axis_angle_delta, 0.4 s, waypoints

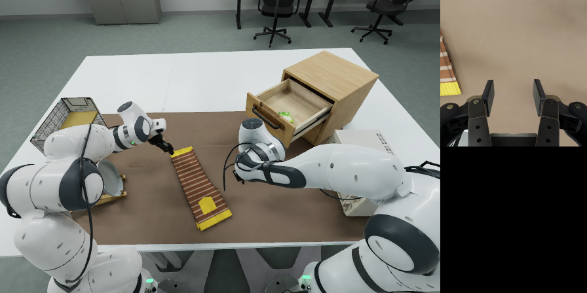R 376 -108 112, -5 -3 -100, 36 -93 1, 48. L 580 283 76, 6 -31 -95, -59 -78 22, 45. Camera -123 12 956, 64 0 -77, -2 -100 -2

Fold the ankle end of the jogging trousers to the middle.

right position: 0.5 0.5 0.7; rotation: 0.51 -0.86 -0.09 3.1; gripper: 4.8
left position: 3.0 -0.5 0.5; rotation: 0.48 -0.09 -0.87 19.8; gripper: 5.1
